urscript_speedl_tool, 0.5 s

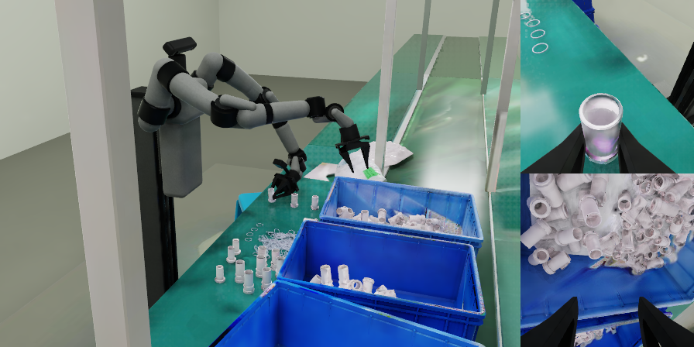R 312 577 1639, 29 92 -26, 96 -28 7, 43. L 48 807 1965, -66 41 -63, -67 8 74, 23. Camera 848, 0 34 94, 100 0 0

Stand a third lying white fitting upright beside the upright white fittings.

speedl(in_tool([0.000, 0.000, 0.000, 0.00, 0.00, 0.00]), a=5) # right
rq_move(130) # right
speedl(in_tool([-0.021, 0.006, 0.008, 0.05, 0.07, -0.10]), a=5) # left
rq_move(220) # left
